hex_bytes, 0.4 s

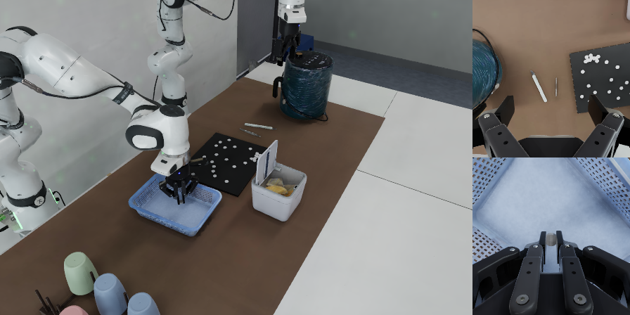R -176 883 893, 0 100 -3, -96 -1 -28, 14. L 196 571 1321, 1 100 -1, -60 -1 -80, 87. Camera 943, 1 62 79, 100 -1 0

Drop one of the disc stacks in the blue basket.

80580981C7F3809819FFB80080080080080080000F
